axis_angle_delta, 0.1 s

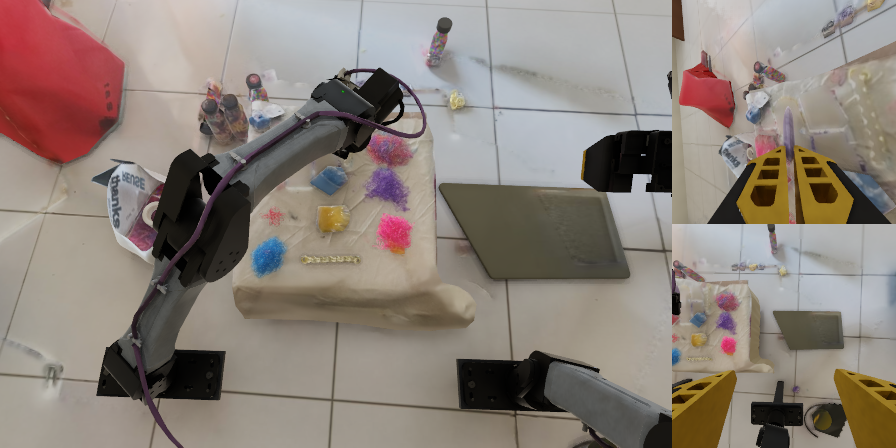R 270 -346 540, 45 3 -89, 3 -100 -3, 93. L 454 63 305, 51 39 -76, -16 -83 -54, 3. Camera 47 6 962, 31 1 -95, 3 -100 0

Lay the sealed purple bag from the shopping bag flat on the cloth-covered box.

right position: 0.0 0.0 0.0
left position: 0.1 0.0 -2.8; rotation: 0.84 0.54 0.00 1.7; gripper: 0.0
